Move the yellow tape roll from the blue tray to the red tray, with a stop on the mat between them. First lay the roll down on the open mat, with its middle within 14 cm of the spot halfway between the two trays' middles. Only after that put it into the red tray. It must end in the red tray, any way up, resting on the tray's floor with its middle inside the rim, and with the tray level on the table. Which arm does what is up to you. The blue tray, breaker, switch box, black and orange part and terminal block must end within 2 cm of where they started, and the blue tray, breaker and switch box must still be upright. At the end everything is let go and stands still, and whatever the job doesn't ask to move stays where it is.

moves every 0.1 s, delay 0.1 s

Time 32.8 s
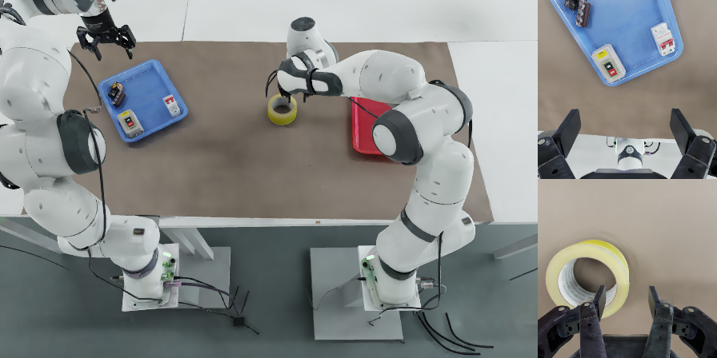C566 R515769448500600500600500502052e572660352 L375708441499599489600502506089e383647330

L502497495
L502499496
L502499496
L501499496
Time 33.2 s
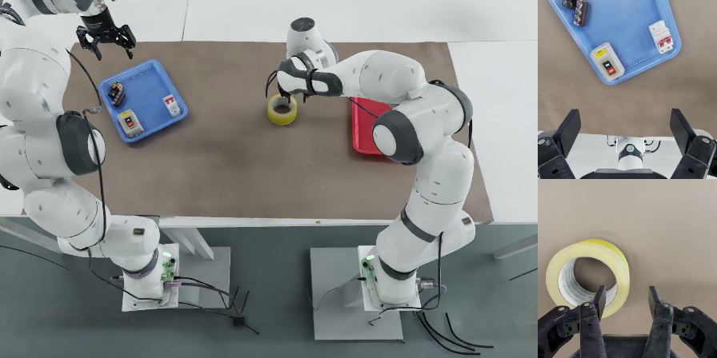C566 R515769448500600500600500502052e572660352 L375707441500599489600501505089e383647329

L501499496
L501499497
L501499497
L500500497
L500500497
L500500497
L500500497
L500500497
L500501498
L500501498
L500502498
L500502498
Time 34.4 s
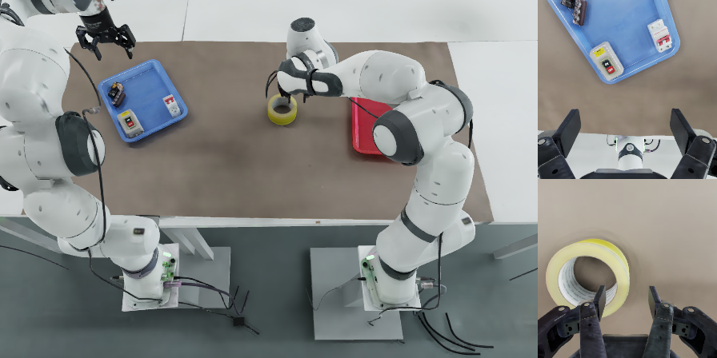C566 R515769448500600500600500502052e572660352 L376707440500599489600500504089e383647329

L500502498
R498507501 L500502499
R496514501 L500502499
R496521501 L501502499
R495525501
R495522502
R496520503
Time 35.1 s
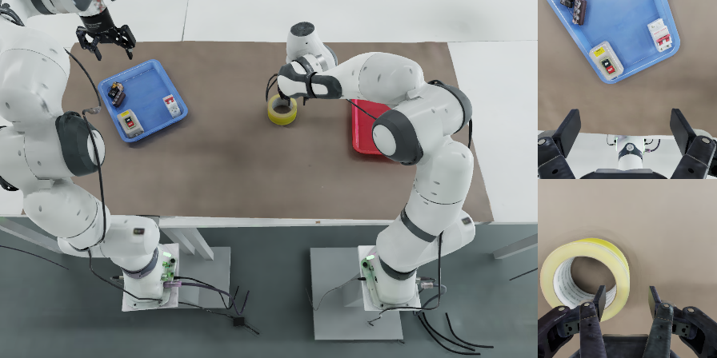C566 R515773447500600501600500502052e572660352 L376707440500599489600500504089e383647329

R496518504
R497516505
R497515504
R497515504
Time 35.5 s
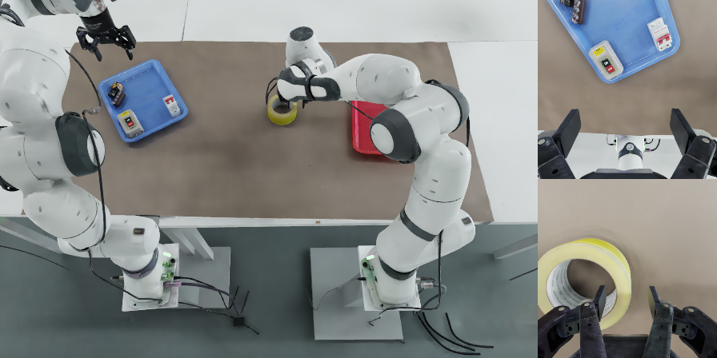C566 R514777447500600500600500502052e571661354 L376707440500599488600500504089e383647329

R497516504
R498516504
R498513504499500500460
R498511505499500500460
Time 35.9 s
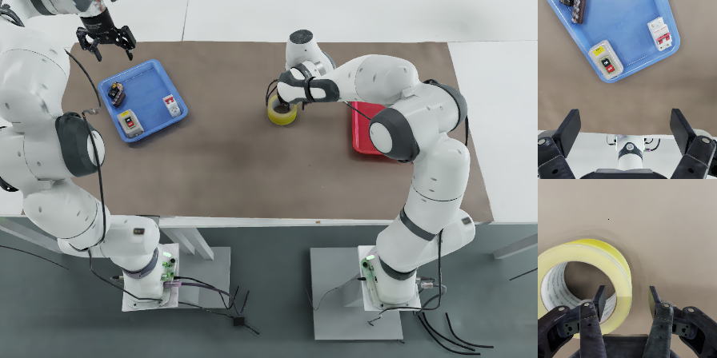C566 R514780447500600500600500502052e571662355 L376707440500599488600500504089e383647328

R498508505500500500460
R497506506500500500463
R498506505500500499478
R498506505499500499481
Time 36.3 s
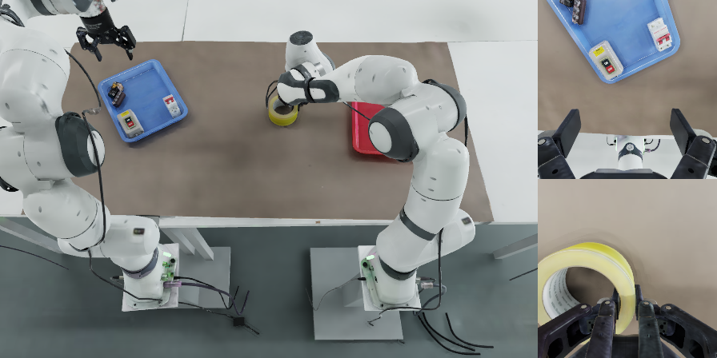C566 R514780447500600500600500502019e571662355 L376707440500599489600500504089e383647328

R498506505499500500481
R498506505499500500481
R498506504
R498506504
R498506505
R498506505
R498506505
R498506504
R498506505
R498506505
R498506505
R498506505
R498506504
R498506504
R498506504
R498506504
R498506504
R498506504
R498506504
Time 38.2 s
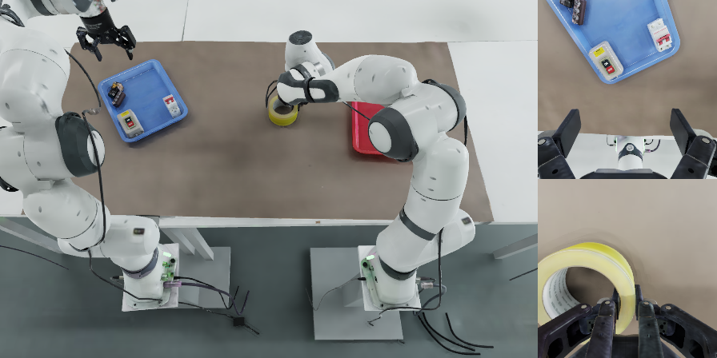C566 R514780447500600500600500502019e571662355 L376707440500599489600500504089e383647328

R498506504
R498491504
R499476504
R511456502
R524436499
R550437493
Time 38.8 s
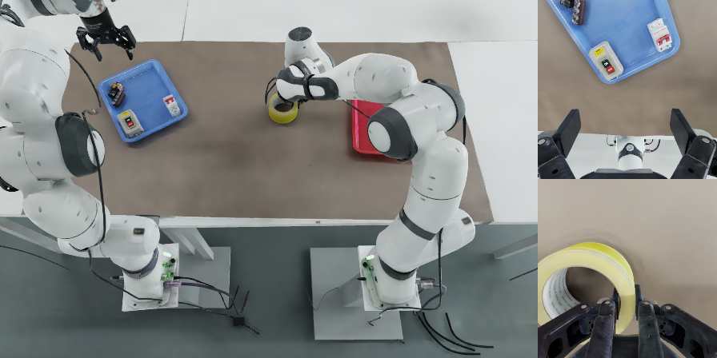C566 R515777449501600500600499501019e571662355 L376707440500599489600500504089e383647328

R572443487
R588459481
R596473475
R596482472
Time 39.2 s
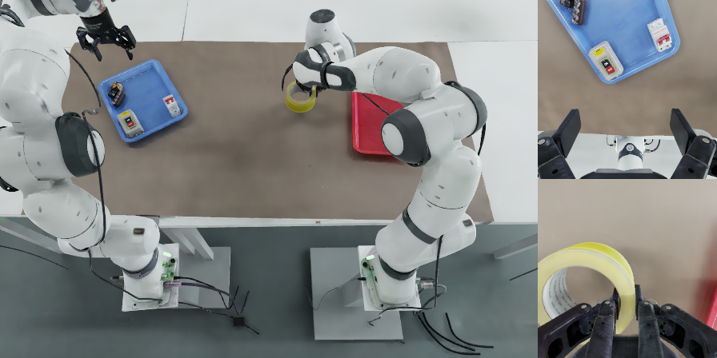C566 R538764451502600500600498501019e579655347 L376707440500599489600500504089e383647328

R592485471
R588485473501499503490
R586485474501499503490
R584485475502499503490
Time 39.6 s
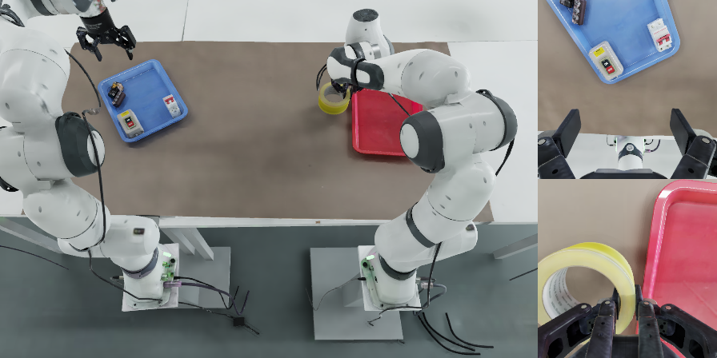C566 R564763448503600498600497501019e585651341 L376707440500599489600500504089e383647328

R583486476502499504490
R582491477502499504490
R582496477502499504490
R573511479502500504490
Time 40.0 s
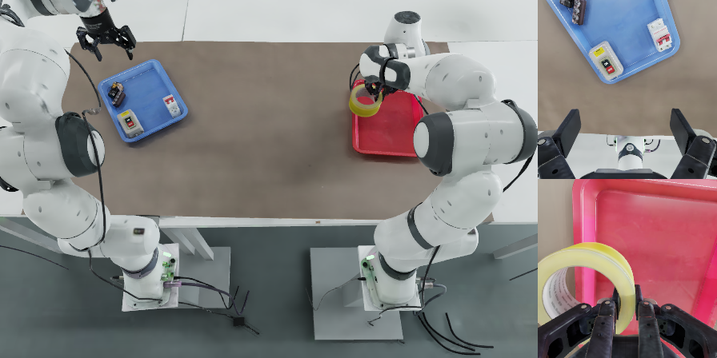C566 R592763444503600498600497501019e591649336 L376707440500599489600500504089e383647328

R564524480502500504490
R540530483502499504490
R521533488502499504490
R504527493501499504490
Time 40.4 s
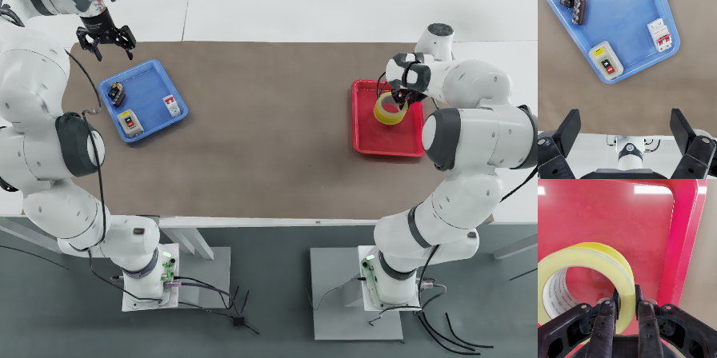C566 R613771440503600498600497501019e594649336 L376707440500599489600500504089e383647328

R495519496501499503490
R494512497502499503490
R494507497502499503490
R493501496502499503490
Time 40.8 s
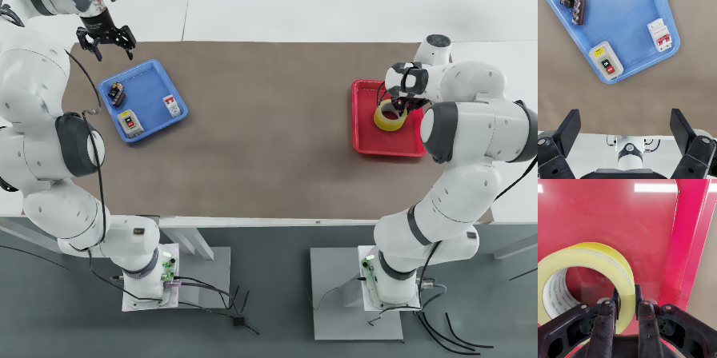C566 R615779440503600498600497501019e595651341 L376707440500599489600500504089e383647328

R493500495502500503490
R493500495502500503490
R493500495502500503490
R493500495502500503490
R493500495502500503490
R494499494501500503490
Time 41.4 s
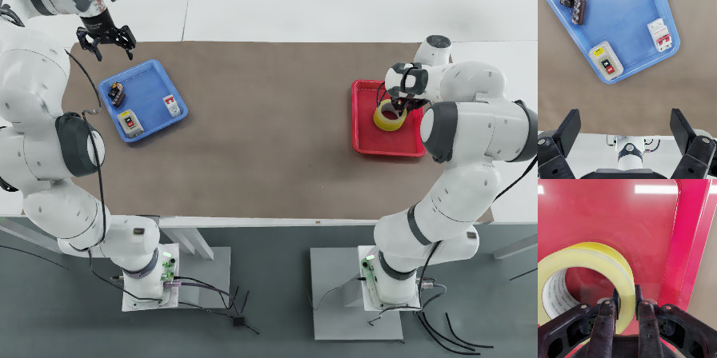C566 R615779440502600499600498502019e595651341 L376707440500599489600500504089e383647328

R494499494
R494499494
R495498494
R495498494
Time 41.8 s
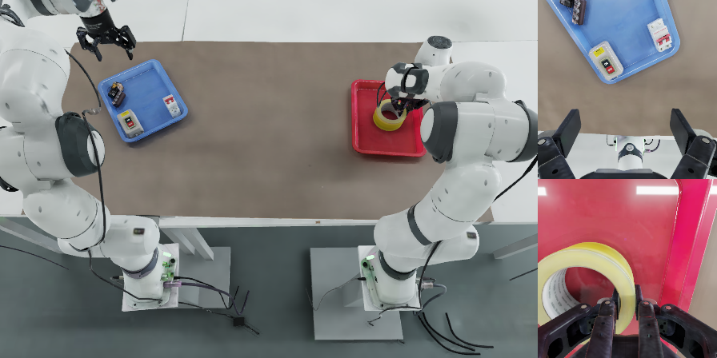C566 R614780440501600499600499501019e595651341 L376707440500599489600500504089e383647328

R495498494
R495498494
R495498494500499502534
R495498494500499501534
R496498494500499501534
R497497495500500500524
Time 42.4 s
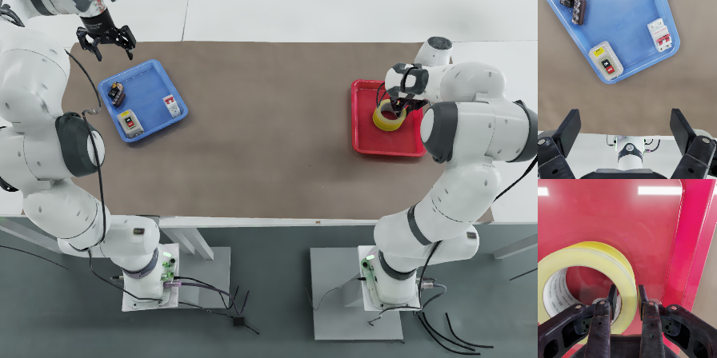C566 R613780439500600499600500502039e595651341 L376707440500599489600500504089e383647328

R500495497501500500513
R502493498
R502493498
R502492497
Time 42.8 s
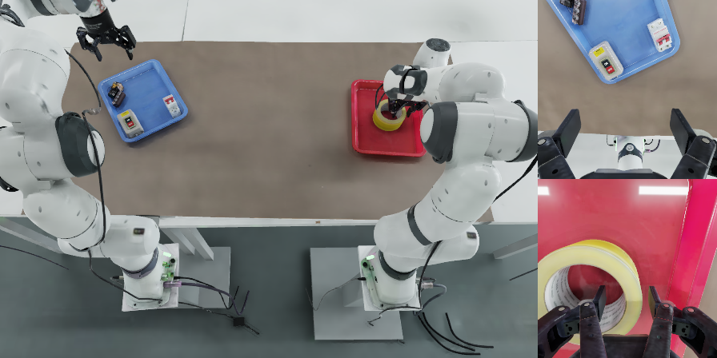C566 R613781439500600500600500502052e595651341 L376707440500599489600500504089e383647328

R502492497
R502492497
R502492497
R502492497
R502477497
R502463497
R502439497499500500536
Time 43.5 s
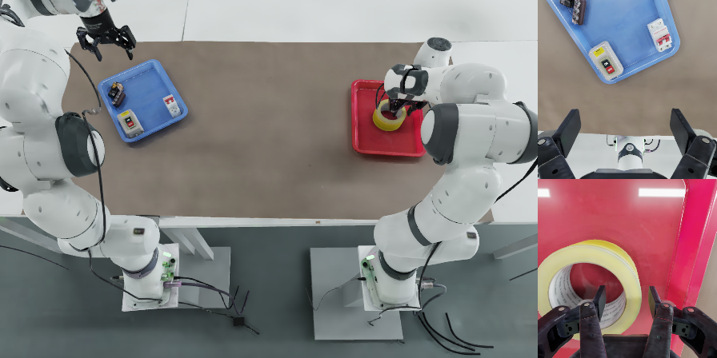C566 R613778439500600501600500502052e595650338 L376707440500599489600500504089e383647328

R502420497499500500536
R503419499499500500536
R503427499499500499524
R504455499498500499512
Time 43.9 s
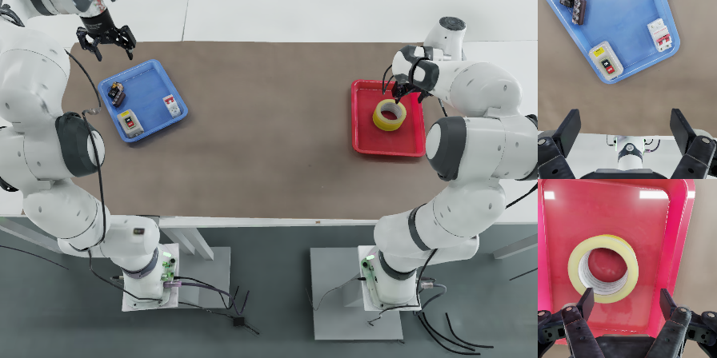C566 R612757438499600502600501502082e594646328 L376707440500599489600500504089e383647328

R505480501
R505498502497500499500
R506505503497500499500
R506505503497500499500
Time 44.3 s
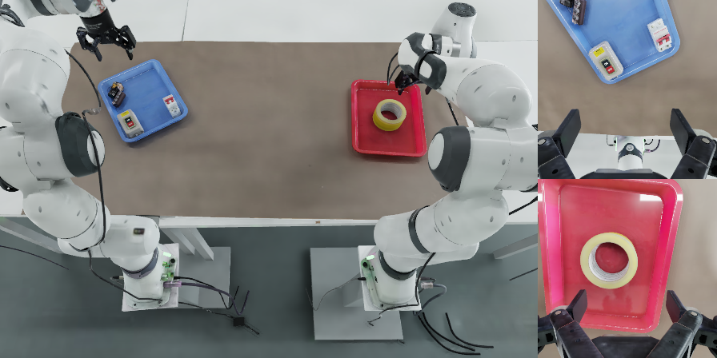C566 R612748437499600502600501502089e594645323 L376707440500599489600500504089e383647328

R506505503497500499500
R505505503497500499500
R505505503497500499500
R505505503497500499500
R505505503497500499500
R505505503497500499500
R505504504
R505503505
R505501505
R504499504
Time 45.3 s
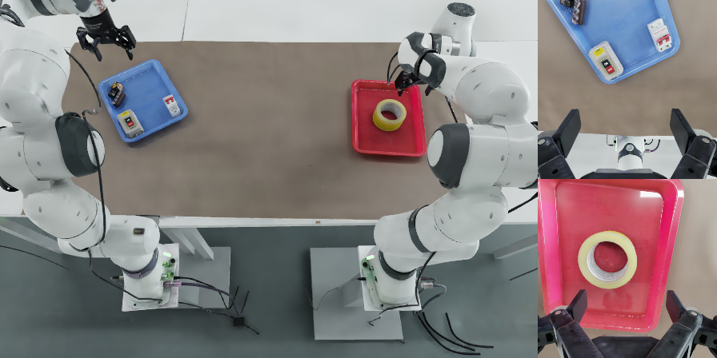C566 R612749438499600500600501501089e594646325 L376707440500599489600500504089e383647328

R503498502
R502498500
R502498499
R502498499
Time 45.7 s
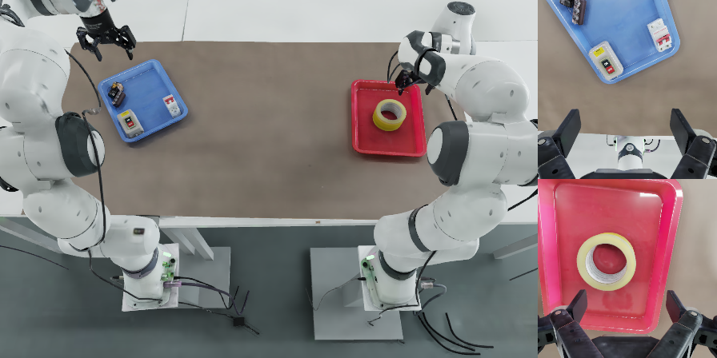C566 R613750439499600500600501501089e594646326 L376707440500599489600500504089e383647328

R502498499
R502498499
R502498499
R502498499
R502498499
R502498499
R501498499
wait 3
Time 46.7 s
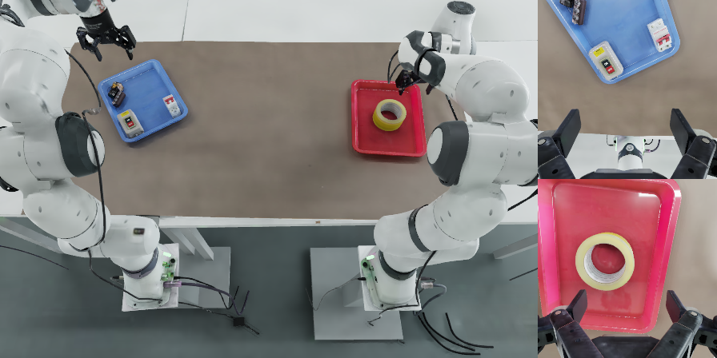C566 R613749439500600500600500502089e594646326 L376707440500599489600500504089e383647328

hold
hold
hold
hold
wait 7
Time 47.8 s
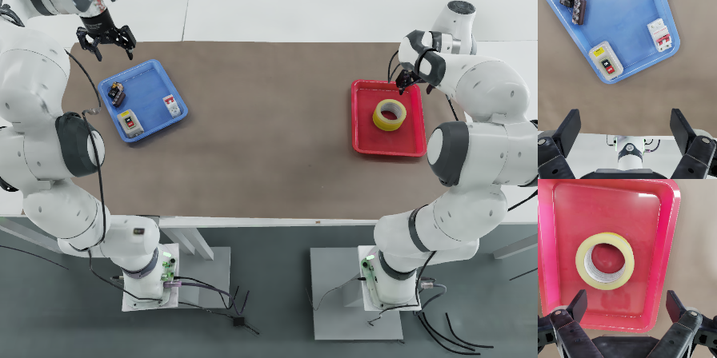C566 R613749439500600500600500502089e594646326 L376707440500599489600500504089e383647328

done
